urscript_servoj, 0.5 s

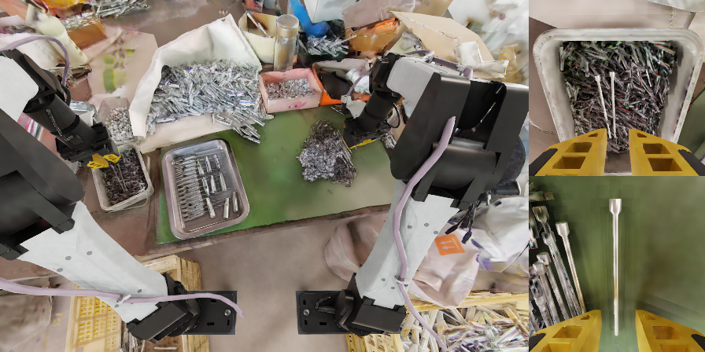R joints -13 131 103 -63 1 -30, 424 -263 13, -2 0 -100, 30 -95 -1, 23. L joints 34 122 102 -73 0 4, 331 393 74, -4 -2 -100, 50 -87 0, 15. Camera 56 7 550, 44 0 -90, 0 -100 0
servoj([-0.2182, 2.2921, 1.8037, -1.1032, 0.0091, -0.5157]) # right
rq_move(194) # right
servoj([0.5939, 2.1295, 1.7839, -1.2761, 0.0066, 0.0765]) # left
rq_move(215) # left

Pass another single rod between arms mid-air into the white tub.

servoj([-0.2198, 2.2987, 1.8064, -1.1046, 0.0104, -0.5008]) # right
rq_move(222) # right
servoj([0.5928, 2.1019, 1.8121, -1.2944, 0.0024, 0.0752]) # left
rq_move(216) # left
